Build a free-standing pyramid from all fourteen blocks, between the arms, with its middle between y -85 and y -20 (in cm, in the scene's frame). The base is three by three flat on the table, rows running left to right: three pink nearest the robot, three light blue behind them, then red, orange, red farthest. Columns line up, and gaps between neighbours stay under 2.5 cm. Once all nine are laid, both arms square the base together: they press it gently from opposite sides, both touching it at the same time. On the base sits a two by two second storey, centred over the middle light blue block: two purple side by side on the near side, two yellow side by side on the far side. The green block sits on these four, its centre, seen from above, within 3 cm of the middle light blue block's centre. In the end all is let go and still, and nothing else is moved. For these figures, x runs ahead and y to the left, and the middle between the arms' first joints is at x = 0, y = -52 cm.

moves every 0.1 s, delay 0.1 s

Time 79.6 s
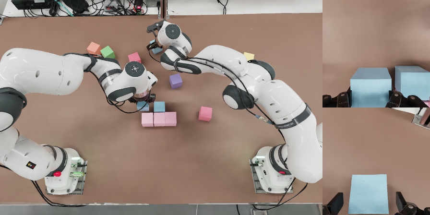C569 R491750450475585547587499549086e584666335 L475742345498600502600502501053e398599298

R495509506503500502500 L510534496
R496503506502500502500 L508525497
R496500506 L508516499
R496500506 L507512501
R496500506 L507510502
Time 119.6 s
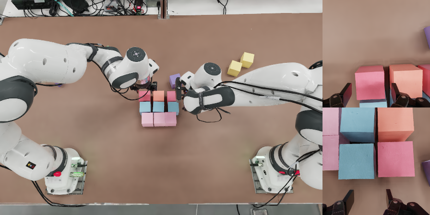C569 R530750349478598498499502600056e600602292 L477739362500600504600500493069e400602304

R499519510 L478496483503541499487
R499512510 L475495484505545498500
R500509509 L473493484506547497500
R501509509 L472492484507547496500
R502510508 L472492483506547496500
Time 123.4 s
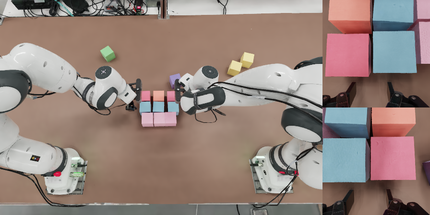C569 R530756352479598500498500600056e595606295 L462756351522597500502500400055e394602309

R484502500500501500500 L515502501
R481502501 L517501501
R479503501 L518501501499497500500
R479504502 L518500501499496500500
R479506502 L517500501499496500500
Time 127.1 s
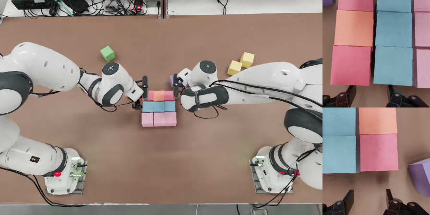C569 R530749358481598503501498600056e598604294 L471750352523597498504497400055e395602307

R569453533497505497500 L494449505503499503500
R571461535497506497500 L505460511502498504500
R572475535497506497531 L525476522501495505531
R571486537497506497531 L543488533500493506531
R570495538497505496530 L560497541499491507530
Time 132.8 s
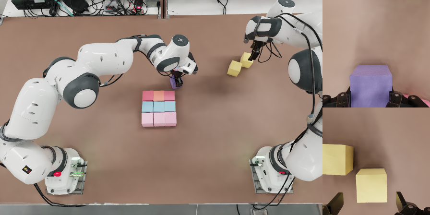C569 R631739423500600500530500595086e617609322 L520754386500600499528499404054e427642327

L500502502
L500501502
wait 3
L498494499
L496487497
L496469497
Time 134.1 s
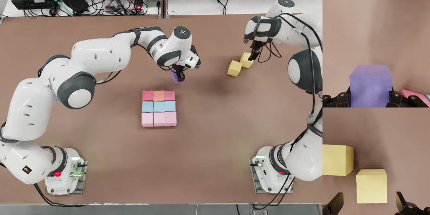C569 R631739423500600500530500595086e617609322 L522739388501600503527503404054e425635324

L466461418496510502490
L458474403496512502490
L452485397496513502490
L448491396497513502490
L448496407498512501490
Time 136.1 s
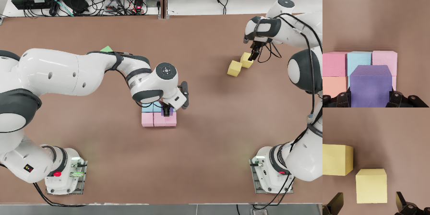C569 R631739423500600500530500595086e617609322 L505729335501600500502500400054e407603300

hold
L503502500
L504502501
L504502501
L504502501
L503502501
L503502501
L503502501
L503502501
R500505502 L502508502
R500510504 L502515504
R500522504 L501523504
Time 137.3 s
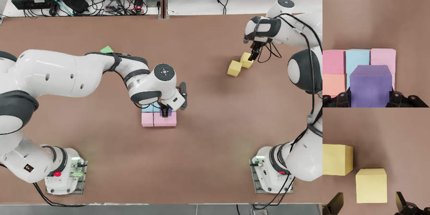C569 R631739423500600500530500595086e617609322 L503729334500600501502501400054e406602299

R500532504 L500529504
R498535504 L498526504
R497535504 L496521503
R496527502500500503500 L496513503503501502490
R496518502500500504500 L496506503503501502490
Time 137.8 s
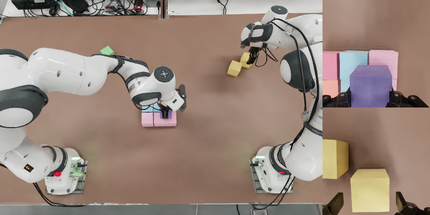C569 R632749422504600499529499596086e615614326 L504737334501600497503497400054e408605304

R495509502500500505500 L497502503504501502490
R494504503501500506500 L497500503504501501490
R494502504501500506500 L497500503504501501490
R494502504501500506500 L497500503504501501490
R493502504501500505500 L497500502503500501490
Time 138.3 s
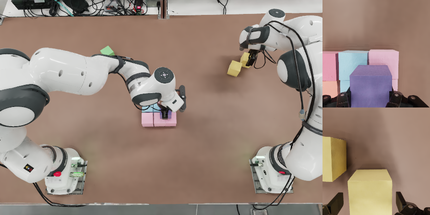C569 R633752422505600499530499595086e614615327 L503738334501600498501498400054e409606304

R493502504501499505500 L498500501
R495501503500499504500 L498500501
R497501502500500503500 L498499501
L498499500
L498499500
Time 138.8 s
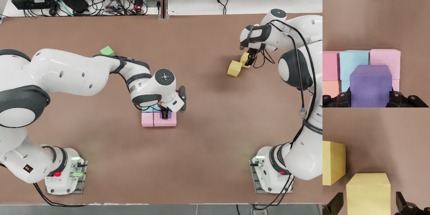C569 R631752423501600500530500596086e615616328 L503738334500600500501500400054e409606304

L498499500
L498499500
L498499500
L498498500
L498498500
R500499499499500500460 L499498500500500500532
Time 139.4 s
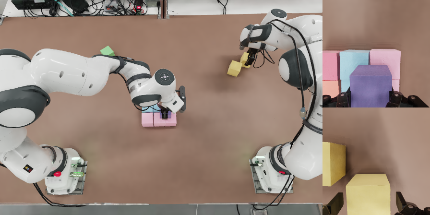C569 R631752423500600500530500596086e615616328 L503738334500600500501500400054e409606304

R500499499500500500460 L499499500500500500532
R501499499500500500460 L499499500500500500532
R501500499500500500460 L500499500500500500523
R501500499500500500460 L500500500500500500510
R501500499500500500460
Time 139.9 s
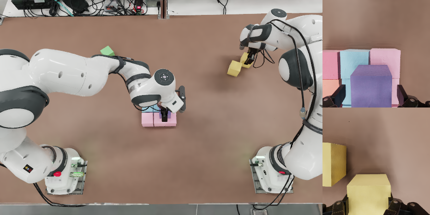C569 R631752423500600500530500596056e615616328 L503738334500600500501500400086e409605303

R501500499500500500460
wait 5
R501494497 L498494499
R501487495 L496488498
R501470494 L496472498
R500453494 L496457497
R497437495 L491449498498499501500
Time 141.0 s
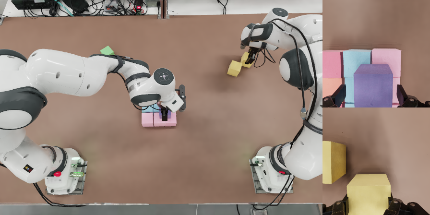C569 R632750423500600500530500595056e616614327 L503735335501600502502502400086e407604302

R495427494 L488447499
R484424490500499499490 L474457505497498501500
R475425486 L462468510497497500500
R457431476500498498490 L442483515497494500500
R443438468500497497490 L427492518497492500500
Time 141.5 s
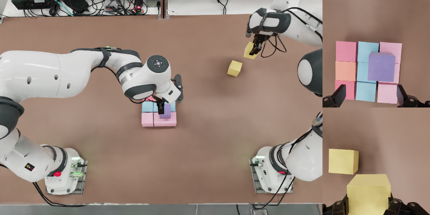C569 R629728423498600500528501596056e620605317 L498720338500600503507503400086e400598294

R431452460500497497490 L417496521497491500500
R426463455501496497490 L415497523498491499500
R425477453501496497490 L416496523499490498500
R426486454501496497490 L418496522500490498500
R427492455502496497490 L420495521500490498500
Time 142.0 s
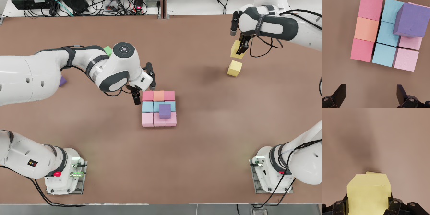C569 R599711410498600498522502597056e623597302 L465719350498600500523501403086e389593282

R428494457502496497490 L422495521500491497500
R428495459502496497490 L423495522499491497500
R428494460503496498490 L424496523499491497500
R429494461503496498490 L424496524499491497500
R429493463504496498490 L426497525499491497500
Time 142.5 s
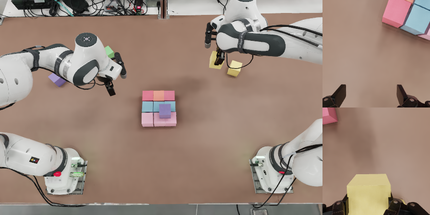C569 R568711393498600496516504599056e621596297 L432718360497600501538502408086e381591272

R428492465504496497490 L426497525500491497500
R426492468505496497490 L426497526500491497500
R424493470505496497490 L425497527500491498500
R423497472504496497490 L423497528500491498500
R422500473504496496490 L422497530501492499500
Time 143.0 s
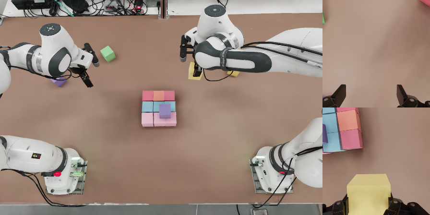C569 R540709376497600497508503600056e615596294 L402718370499600499554500416086e377591271

R421503474504496496490 L422497532501492500500
R419506475504497496490 L422503534500492500500
R418509475504497496490 L423509537499492500500
R422514477504497496490 L424527540499492500500
R426517479504497497490 L424542542498493500500
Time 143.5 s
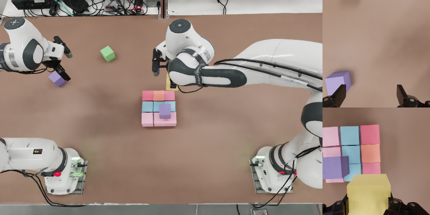C569 R511710361498600497501503600056e603602295 L371718378500600502567502426086e374591275

R437518484504498497490 L432552539497494500500
R447517489504499497490 L439556537497495500500
R461512495504500497490 L453550533497497500500
R472507500504501498490 L464542529498498499500
R483502504504501498490 L479530523
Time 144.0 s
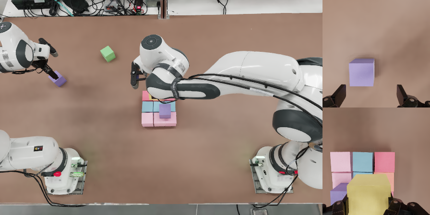C569 R491717352499600497497503600056e590610296 L347733386498600501575502434086e370594293

R490499505504501498490 L488521519
R494497505504502498490 L495512515499502498500
R496497505504502498490 L498507513500502498500
R496498504504502498490 L499505512500503498500
R496499504503502498490 L500505511500503498500
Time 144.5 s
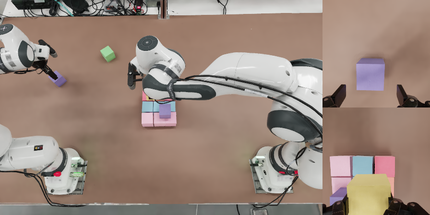C569 R488717352499600497497503600056e588612297 L343738389498600500576502435086e368597301

R496499503503501498490 L500505510499502498500
R497500503 L500505510499502498500
R498501502 L500506509
R499501502 L500506506
L500504503
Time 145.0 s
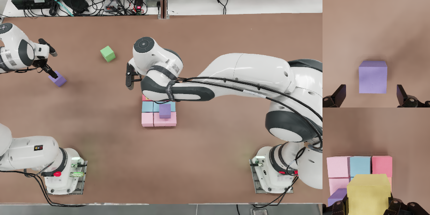C569 R487717353501600500498500600056e587613297 L343739391499600501575501434086e368597302

hold
L501499498
L501497498
L501497497
L501497498
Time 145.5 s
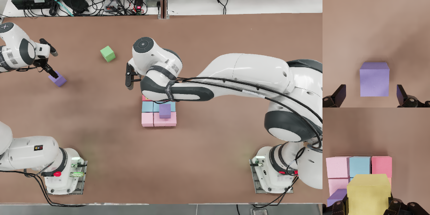C569 R487717353501600501498499600056e587613297 L342740392500600499575500434086e367598305

L501497498
L501497498
L501497498
L501497498
L501497498
L501497498
L501498498
L501499498
L501500497
L501501497
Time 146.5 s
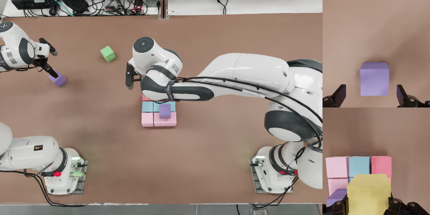C569 R487717354501600501498499600056e587613297 L343739392500600499575500434086e368598305

L501501497
L501501498
hold
hold
hold
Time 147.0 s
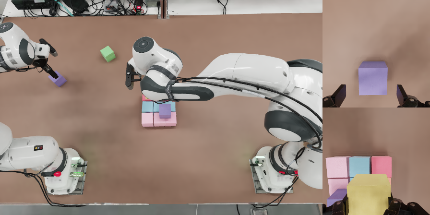C569 R487717353501600501498499600056e587613297 L343740391500600499575499434086e368598304

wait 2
R500505500 L499505502
R499510501 L499510503
R499524501 L499522503
R499537501 L499532504
R497547502 L499538504
R496551503 L499540505
R495545503 L499534505
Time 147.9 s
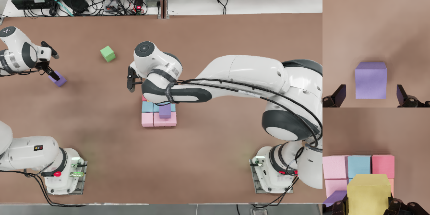C569 R488723353502600500498500600056e586614298 L343744390500600500575500434086e367599306

R495538503 L500527504
R496527502 L500518505
R498519502 L500512506
R499512502 L500510506
R499508502 L500509506
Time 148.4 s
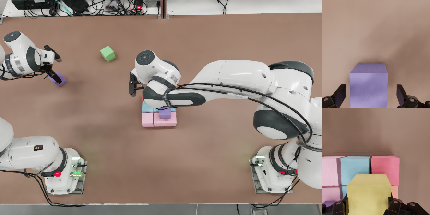C569 R488735353502600500498500600056e582618299 L343750389500600499575500434086e367601311

R498507502 L500509506
R498506502 L500509505
R498506502 L499508505
R498506502 L498505505
R499505501 L497502505
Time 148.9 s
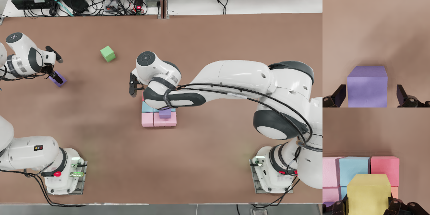C569 R488736353501600500498500600056e582618299 L344752390500600500575500434086e367602312

R499503501 L497499504
R499502501 L498498502
L500498500
L501499498
L501499497
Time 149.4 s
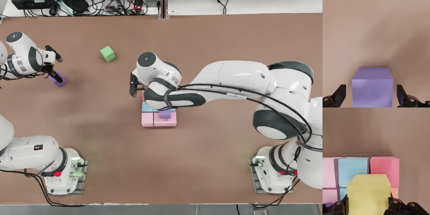C569 R488737353501600501498499600056e582619300 L343753392500600500575500434086e366603314

L501499497
L501499497
L501499497
L501499497
L501499498
L501499498
L500498499
hold
R499500500499500501530 L500498499501500500460
R499500500499500501530 L500498499501500500460
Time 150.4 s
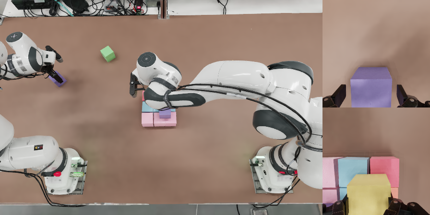C569 R488737353501600501498499600056e582619300 L343753391500600499575500434085e366603314

R499500500499500501530 L500498499501500500460
R499500499499501501523 L500498499501500500460
R498499498499501500511 L500499499501500500460
R498499498 L500499499501500500460
R498499498 L500499499501500500460
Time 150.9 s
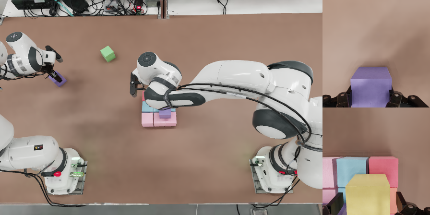C569 R488737354501600501498499600086e582619300 L343753391500600499575500434054e366603314

R499499498
hold
hold
hold
hold
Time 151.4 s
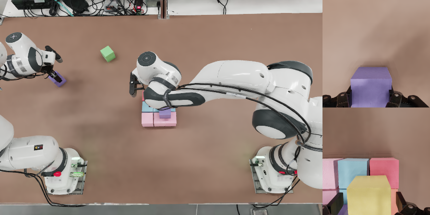C569 R487737353500600500498500600086e582619300 L343753391500600500575500434054e366603313

R503494498 L506495497
R505489498 L511490493500501500490
R505475498 L523476487500504500490
R505461498 L534463483499505500490
R507451499 L549450477499508500490
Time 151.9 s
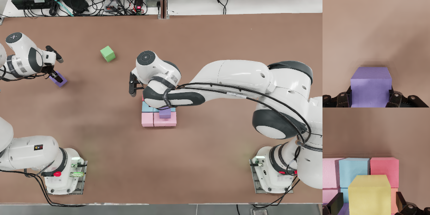C569 R487736353501600500498500600086e582619300 L345751390500600501574500433054e367601311

R510446501 L560441472498510501490
R522454507501502500500 L567437469498511502490
R533463513 L569437466499510503490
R552477520501504500500 L568439465499510503490
R568488525501505499500 L566441464499510503490
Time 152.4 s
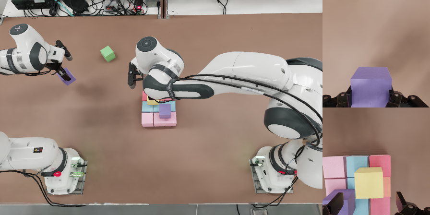C569 R489720355500600499500501600086e587613299 L368732383503600500564499423054e373593290

R582494527501505499500 L565448465499510504490
R587496528502505500500 L565454466500509503490
R588496527502505501500 L566464467500509503490
R588496525502505501500 L568473468499509502490
R587495523502505501500 L570483468499509501490
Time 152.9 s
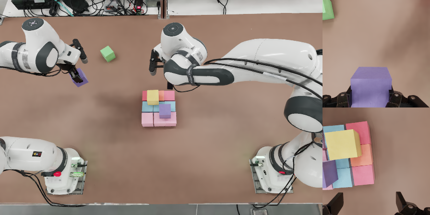C569 R515718369501600498509502600086e600605300 L397712369501600501548500413054e376591265

R586495523502505501500 L571490469499509501490
R584495522503505501500 L571494470499508501490
R584496523503505501500 L571496470498508501490
R583496523503505501500 L572496470498508501490
R583496523503504501500 L573495472498509501490
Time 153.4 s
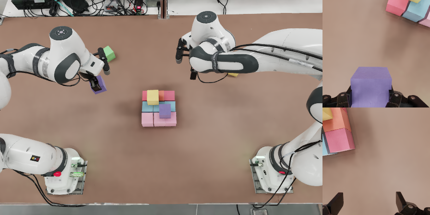C569 R544718382501600498519502598086e612599299 L424710357500600501534501406054e377592260

R582497523503504501500 L576494474498509500490
R582498523502504501500 L579495475498509500490
R581507523502505500500 L581500476497509500490
R580515523502505500500 L583504476496509500490
R577528523503505501500 L585510477496508500490
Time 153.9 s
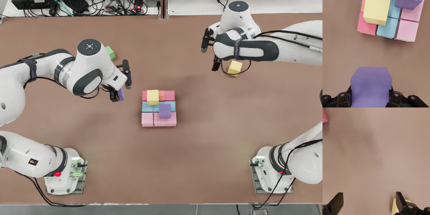C569 R571718393501600498526502597086e620597300 L446709346499600503520503402054e378592259

R575539523502505501500 L585514478496508500490
R568544522502504501500 L580517482496508501490
R562545522501504500500 L573519486497507501490
R550539519501503500500 L563518492498505501490
R541532516501502500500 L555517495498504501490
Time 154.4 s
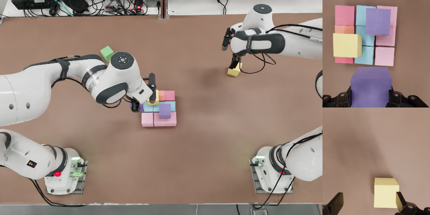C569 R601731404500600498534502594086e623599307 L473713334500600501505501400054e386592271

R528522513 L543513499
R519513511502501500500 L535510501499501501490
R510506507 L526506504
R505502504 L520504506
R503500502 L516502506
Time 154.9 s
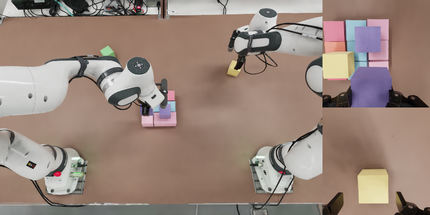C569 R610739407500600498537502593086e622602313 L482717331499600499500499400054e391593280

R503500502 L514501506
R503500502 L514501506
R504500500 L514501506
R503501499 L513502505
R502501497 L509503503
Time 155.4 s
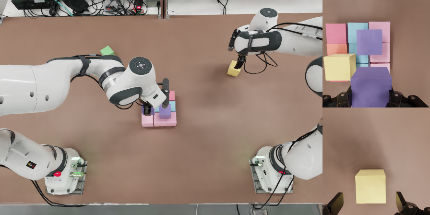C569 R610739409500600499537501593086e622602313 L485716332499600500501500400054e392593281

R500501497 L504504502
R499501497 L500502502
R499500497 L497500501
R499499498 L496497500
R499499499 L496496499
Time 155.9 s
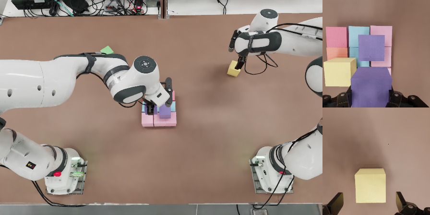C569 R611739408500600499536501593086e622602313 L487718333499600499502499400054e394594285

R499498499 L497497499
L497497499
L497497500
L497497500
L497497500
L497497500
L497498500
L497499500
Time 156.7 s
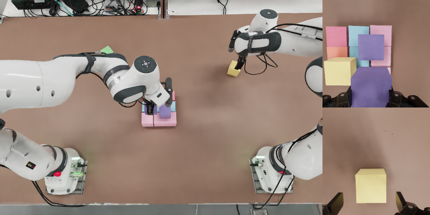C569 R611740408500600499536500593086e621602313 L487717333499600499502499400054e394594285

L498501499
L498502499
L498502499
L498502499
hold
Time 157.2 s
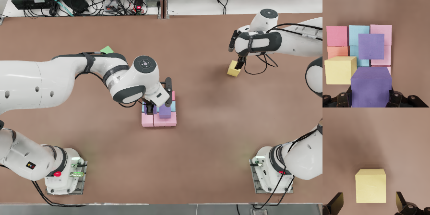C569 R610739408500600500536500593086e622602313 L486717333498600499502499400054e394594284

hold
hold
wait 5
R500505502 L502506502
R499511504 L503511504
R499522504 L503524504
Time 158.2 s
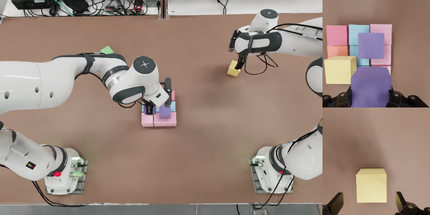C569 R611739408500600500536500593086e622602313 L486717333498600500502500400054e394594284

R499533504 L504537504
R499539505 L507546504
R500541506 L510551503
R501535506 L513547502497500501490
R502527505 L514542502497500501490
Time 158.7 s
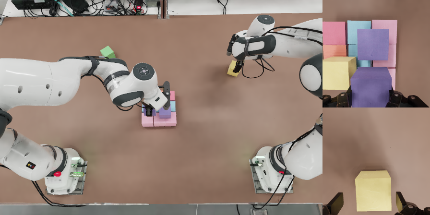C569 R610746407500600499538501593086e620604316 L485726334499600502502502400054e396595288

R502518506 L513531501
R501512506 L512522501
R500509507 L512513501
R500508507 L512508502
R500508507 L511506502
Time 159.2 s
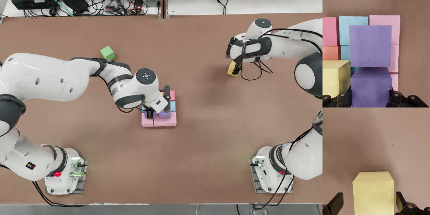C569 R610750406501600499538501593086e618606318 L485736334498600500502500400054e400598295

R500508507 L511506502
R501508506 L511507502
R501507505 L511507503
R500505505 L510507502
R499502504 L507506501
